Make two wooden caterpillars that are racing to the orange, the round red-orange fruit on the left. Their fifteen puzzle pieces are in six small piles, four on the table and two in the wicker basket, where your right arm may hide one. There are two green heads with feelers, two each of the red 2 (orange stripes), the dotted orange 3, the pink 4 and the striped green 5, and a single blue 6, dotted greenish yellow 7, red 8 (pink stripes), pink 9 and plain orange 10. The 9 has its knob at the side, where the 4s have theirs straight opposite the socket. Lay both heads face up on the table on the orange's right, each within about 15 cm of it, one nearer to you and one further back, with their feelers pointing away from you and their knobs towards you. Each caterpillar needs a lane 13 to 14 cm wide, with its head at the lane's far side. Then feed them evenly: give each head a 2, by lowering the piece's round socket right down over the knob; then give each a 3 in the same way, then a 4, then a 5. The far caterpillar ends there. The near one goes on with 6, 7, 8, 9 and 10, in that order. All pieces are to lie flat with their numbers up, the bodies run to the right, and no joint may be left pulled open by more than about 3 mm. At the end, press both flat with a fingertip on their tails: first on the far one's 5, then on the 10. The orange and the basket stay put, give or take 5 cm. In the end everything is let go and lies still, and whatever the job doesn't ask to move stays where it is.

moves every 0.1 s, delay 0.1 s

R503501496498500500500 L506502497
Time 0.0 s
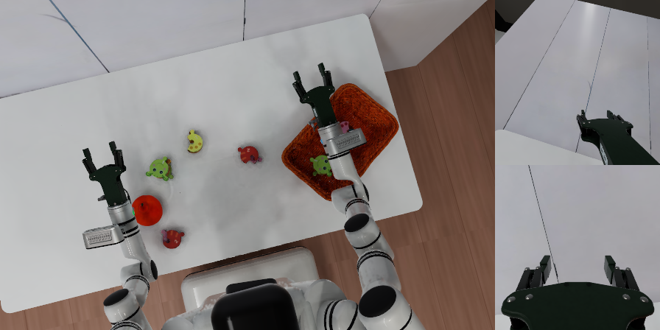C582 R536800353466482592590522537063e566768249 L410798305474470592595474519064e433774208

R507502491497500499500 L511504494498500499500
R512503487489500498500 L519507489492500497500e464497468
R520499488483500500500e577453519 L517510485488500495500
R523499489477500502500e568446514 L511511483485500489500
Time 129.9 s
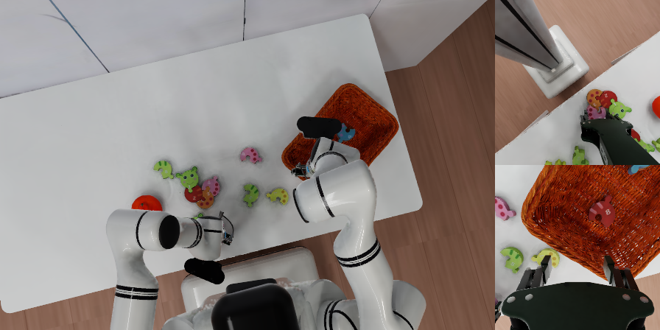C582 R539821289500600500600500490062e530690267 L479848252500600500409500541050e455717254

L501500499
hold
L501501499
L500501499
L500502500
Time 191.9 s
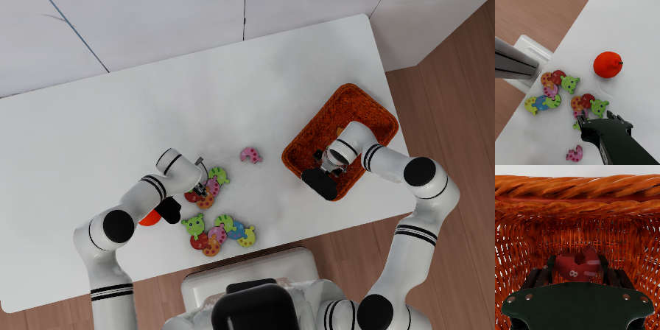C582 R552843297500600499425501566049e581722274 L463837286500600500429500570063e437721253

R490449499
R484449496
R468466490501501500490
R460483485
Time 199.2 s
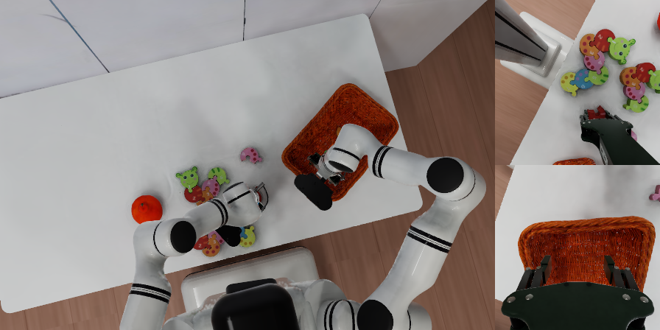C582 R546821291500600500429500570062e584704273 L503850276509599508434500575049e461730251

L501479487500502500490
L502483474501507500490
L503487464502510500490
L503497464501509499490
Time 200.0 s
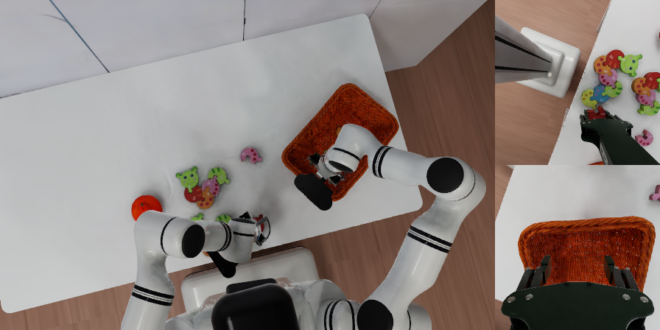C582 R546821291500600500429500570062e584704273 L504847257511599508446499584049e466719252

L501503497e496505501
Le495503501
hold
hold
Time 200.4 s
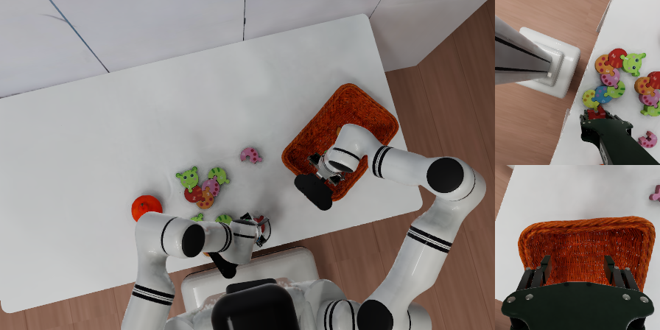C582 R546821291500600500429500570062e584704273 L505848256511599507447500584049e466721252

hold
L498500500500501500490
L497500499
L498501500
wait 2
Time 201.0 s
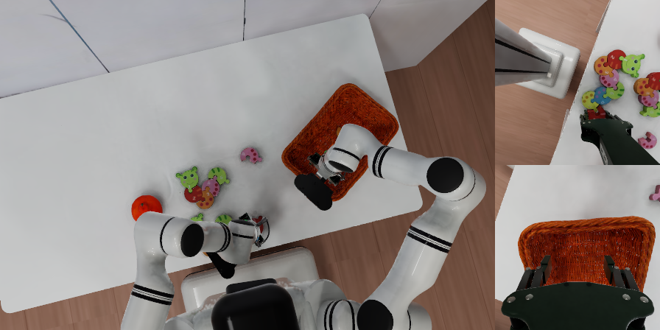C582 R546821291500600500429500570062e584704273 L504848256511599507447500585049e465721252

L500501499
L500502499
L501502499
L501502499
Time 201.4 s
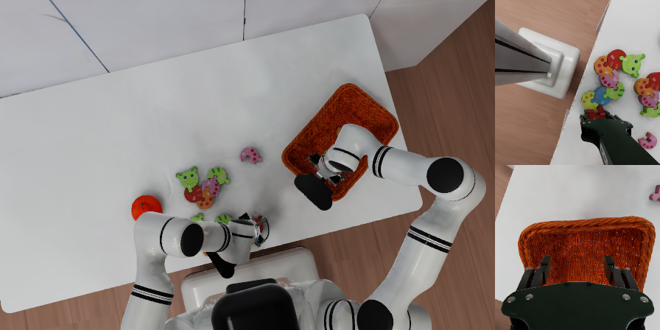C582 R546821291500600500429500570062e584704273 L504848256511599507447500585049e465721252

L500502499
L500502500
L500502500
L500502499
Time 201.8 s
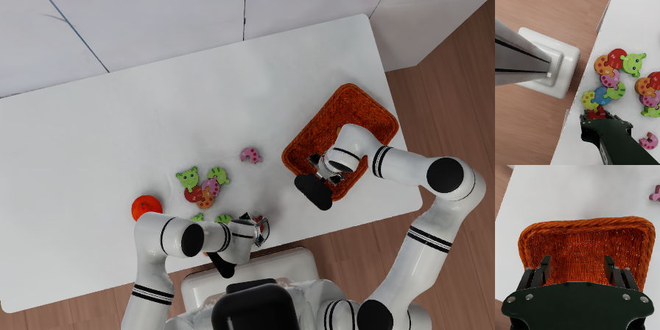C582 R546821291500600500429500570062e584704273 L504849256511599507447500585049e465722252

L500502499e496506500
Le495505501
hold
hold
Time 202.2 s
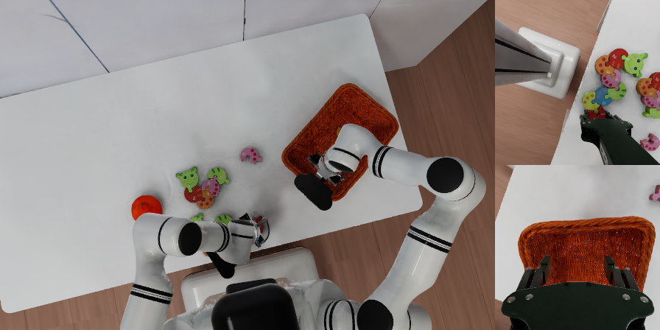C582 R546821291500600500429500570062e584704273 L504849256511599507447500585049e464723252

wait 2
L500502500500502500490
L500504500
L500505499
L500505498
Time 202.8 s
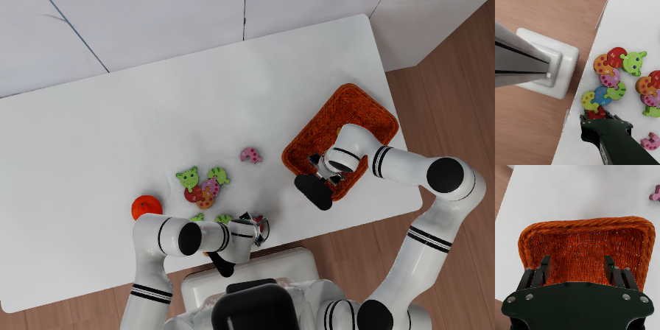C582 R546821291500600500429500570062e584704273 L504850256511599507449499586049e464724252

L500504498
L500503498
L500502499500501500514
L501501499500501500506
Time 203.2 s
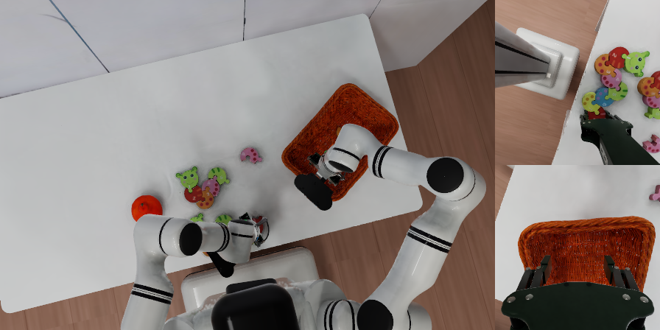C582 R546821291500600500429500570062e584704273 L504852256511599507449499586052e464725252

hold
hold
hold
hold
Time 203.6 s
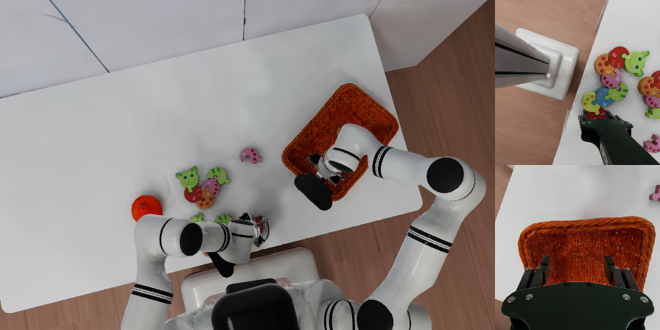C582 R546821291500600500429500570062e583704273 L504852256511599507449499586055e464725251

R494500501 L500499500
R488501503500498500500 L500498501
R477501506501491500500 L500495502
R471502508501485501500 L500493502
R466502509502477501500 L499491502
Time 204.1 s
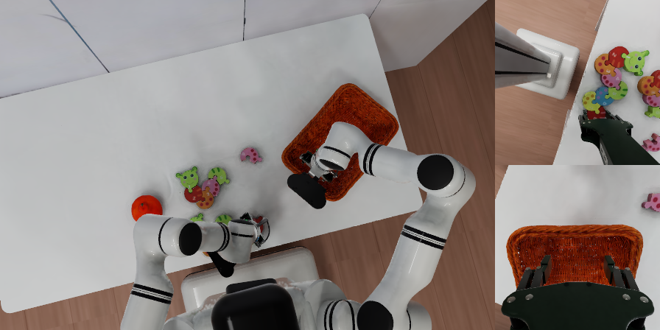C582 R539822294499600501421499561062e578706275 L504850256511599507449500586055e464724252

R467503508503473500500 L499490502
R465503508504471500500 L495484504
R466503509504471499500 L491479506
R466503509503471499500 L472477511
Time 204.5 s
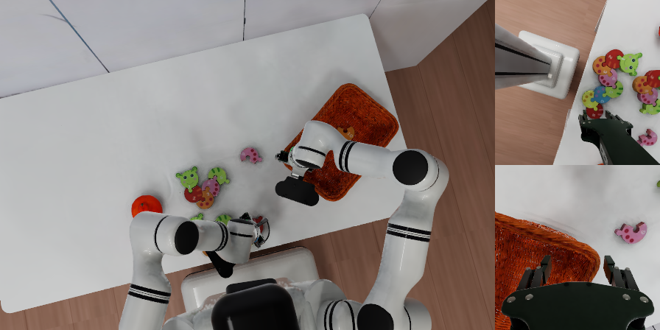C582 R525823298498600506403497523062e568710278 L503844256511599506450500586055e460718253

R466503508503471499500 L455477513500499502500
R467504507504472499500 L442477519499498503508e450477504
R466504508504471499500 L440477520499498502508e444479499
R466506509503476499500 L435478521499497503506
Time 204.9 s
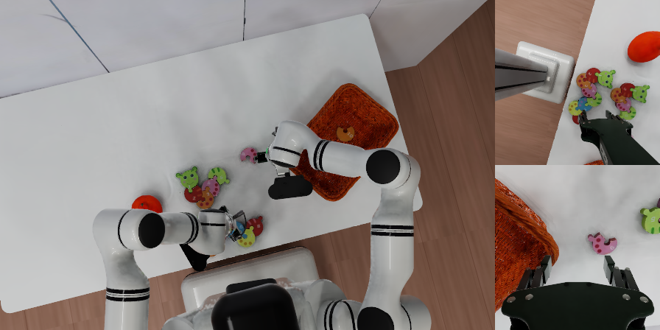C582 R512825302496599510402498479062e558714279 L483835261509600505451500587062e445709254

R467508508502483498500 L435479520498497504500
R477509503501491499500 L434480519498496504500
R485509500500497500500 L435480519498496503500
R494506500 L434481518498496503500
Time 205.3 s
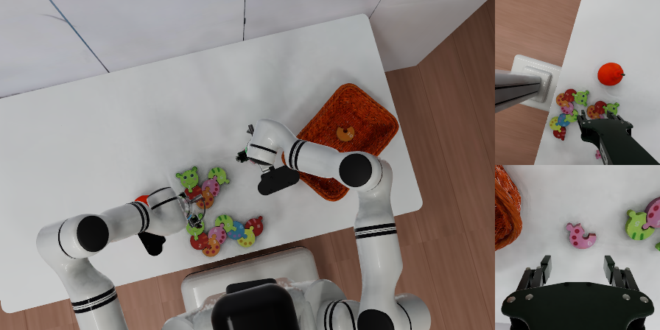C582 R503828305496599512407500464062e550719278 L457827269504600502452500588063e425704249

R497502499 L434482517498496504500
L439486514499497503500
L445489513499497501500
L460496507499497501500
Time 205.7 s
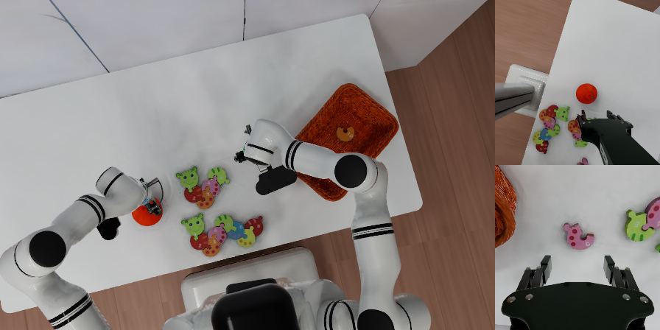C582 R502829305496599511407500464062e548720278 L432821277500600500451500587063e413702243

L476501503499497501500
L491502500
L497501499
L501500498
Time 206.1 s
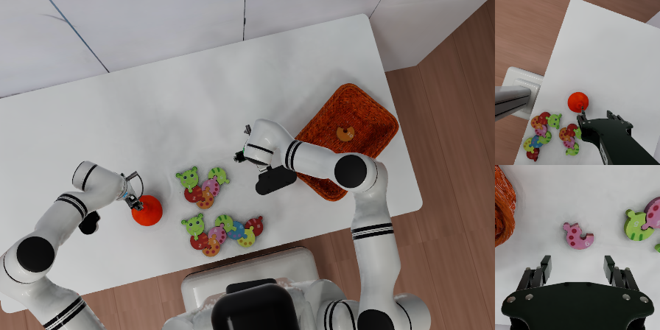C582 R502829305496599511407500463062e548720278 L426821278499600500449500586063e410703241

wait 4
R500507499
R501515499
R502530499
R502541499
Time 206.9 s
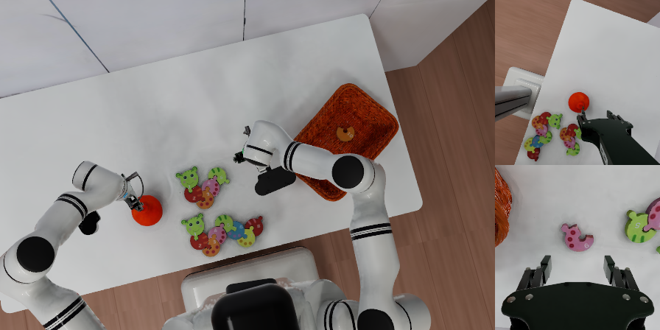C582 R502834306495599512407500463062e547724277 L426821278500600500449500586063e409703241

R500536497
R499527498
R499519500
R500516499
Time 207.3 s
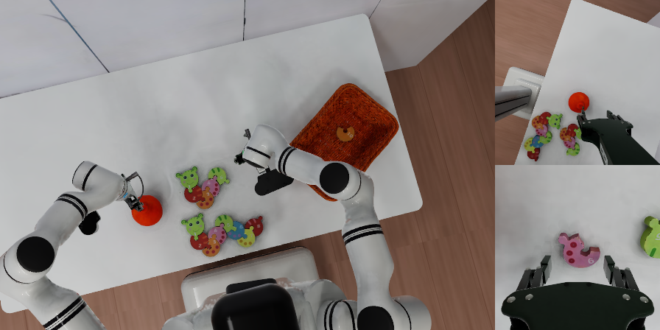C582 R502846306496599512407501463062e544733275 L426821278500600500449500586063e409703241

R499513499
R500511499
R499509499
R499508500
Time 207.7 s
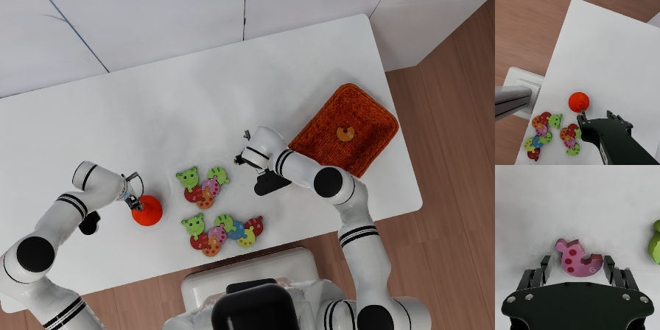C582 R501850306496599512407501463062e542737273 L426821278500600500449500586063e409703241

R499505500500500500494
R500503499500500500494
R500501499500500500477
R500501500500500500480
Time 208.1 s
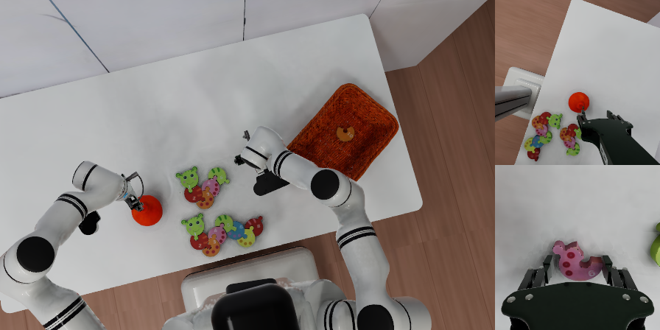C582 R501851306496599512407501463050e541738272 L426821278500600500449500586063e409703241

R500501500500500500489
R501501500500500500489
R501501499500500500489
R500501500
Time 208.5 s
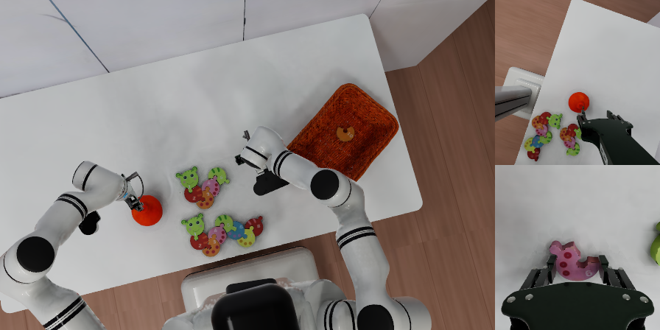C582 R501851306496599512407501463049e541738272 L426821278500600500449500586063e409703241

hold
R501493499
R501485499
R500481490501504500490
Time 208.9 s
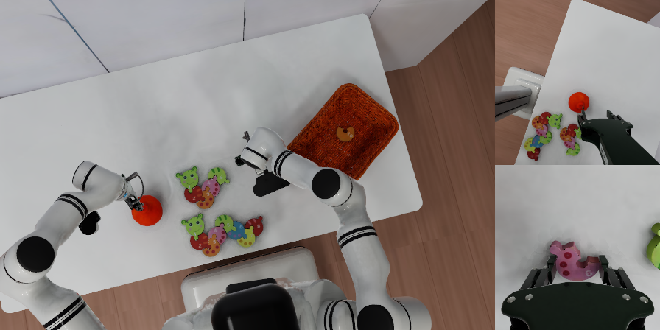C582 R501849305496599511407500463049e542735273 L426821278500600500449500586063e409703241

R498481479501508500490
R494487462500512500490
R494492455501518500490
R492501455501513500490
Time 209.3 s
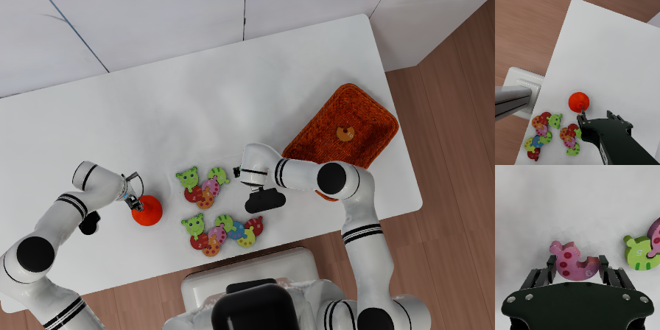C582 R500844290498599511401500487049e542729275 L426821278500600500449500586063e409703241

R493506463501508500490
R496512478500503500490
R498516491
R500513500
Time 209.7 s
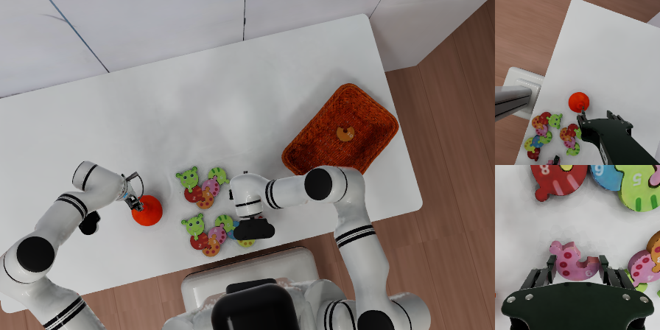C582 R498848280499599512400500494049e538729274 L426821278500600500449500586063e409703241

R500509498
R500505500500500500514
R501502500500500500514
R500500500500500500510
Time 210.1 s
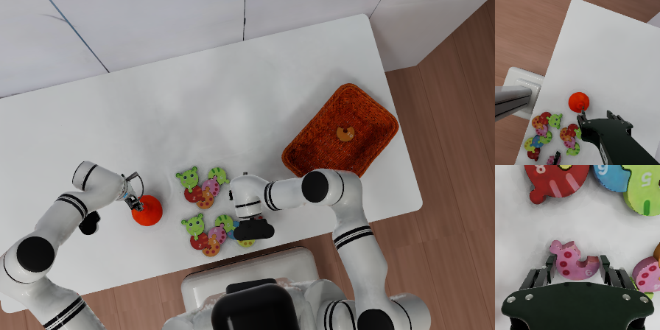C582 R498851280499599512400500494060e537732273 L426821278500600500449500586063e409703241

hold
hold
hold
R500499501 L507502500
R500498501 L515504501500499500500
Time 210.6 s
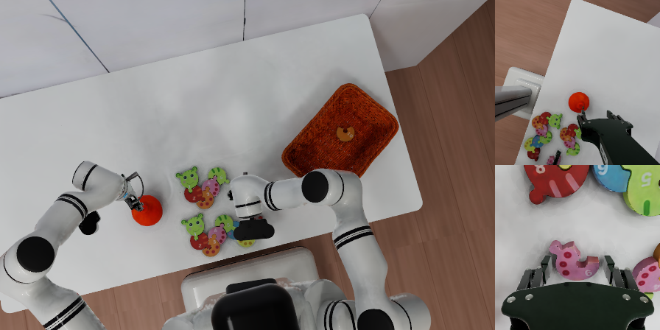C582 R498851280499599512400500494062e537731273 L427821278500600499448500586063e411704242

R500494502 L532509502501495500500
R499491502 L545512502502490500500
R500480503 L554514502503486499500
R501469504 L554514503504482499500
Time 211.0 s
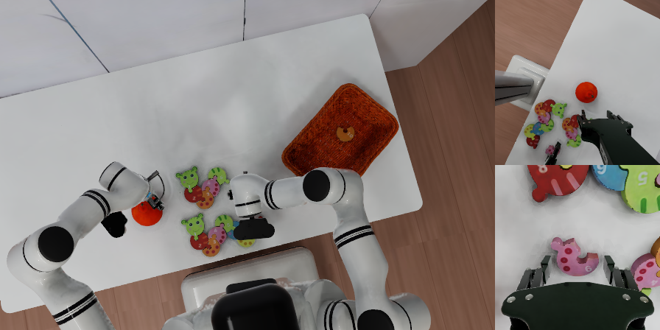C582 R498847280499599511400500494062e539727275 L443825278500600502433498575063e420705247

R517462509499501500500 L556514503504481498500
R533460513498501500500 L556514503503481498500
R548462516497501499500 L556515501503481498500
R554465514496501499500 L556516501503481498500
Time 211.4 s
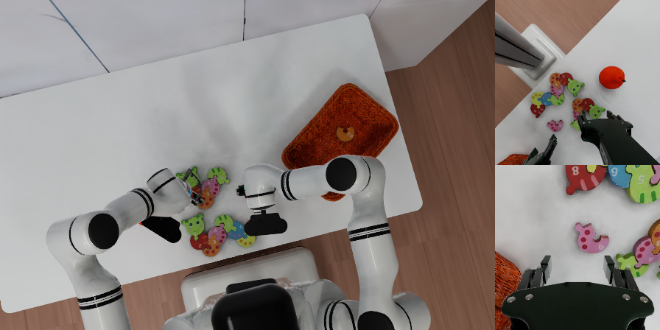C582 R509832282499600508400500492062e551716278 L466831279501600507412497547063e437707253

R557469515496502499500 L556516501503481498500
R556471516496503500500 L555517500503480497500
R552479515497503500500 L553519499502485498500e541525498
R547486513498503500500 L550520498501490499500e537530494
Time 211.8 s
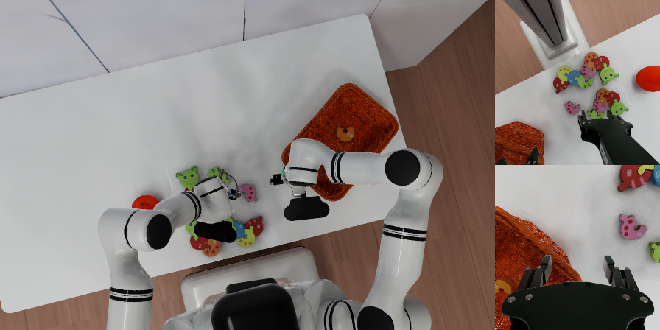C582 R531821287500600502400500492062e570706277 L488837281502599512402499519063e455714254

R530498508 L532519496500495500500
R516507505 L519516495
R505506501 L507509498
R502502500 L503504497
